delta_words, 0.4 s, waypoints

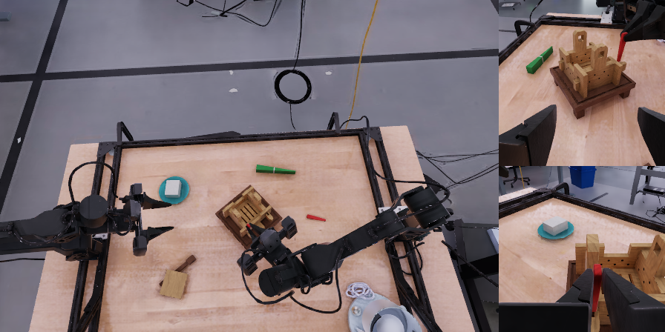R -7 851 235, -62 32 72, 76 0 66, 5. L -227 822 259, 90 38 20, 22 0 -98, 59. Camera 996, -1 90 44, 100 1 0

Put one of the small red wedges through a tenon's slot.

R left 1 down 6 away 1 tipaway 0 close 5 L right 0 tipaway 0 close 1
